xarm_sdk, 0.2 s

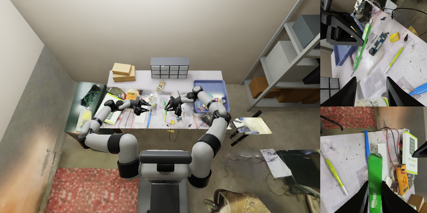R 416 -16 139, -24 76 -61, 20 65 73, 15. L 415 105 167, 0 -90 -44, -59 35 -72, 38. Camera -122 11 1205, 46 1 -89, 1 -100 -1
right.set_servo_cartesian([415.6, -16.4, 139.4, 129.7, -18.0, -176.7])
right.set_gripper_position(143)
left.set_servo_cartesian([414.6, 104.9, 166.6, -121.4, -32.1, -161.9])
left.set_gripper_position(360)

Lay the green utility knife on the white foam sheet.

right.set_servo_cartesian([408.2, -15.8, 159.0, 121.6, -22.5, -179.0])
right.set_gripper_position(0)
left.set_servo_cartesian([410.4, 75.4, 172.8, -109.6, -36.3, -168.5])
left.set_gripper_position(359)
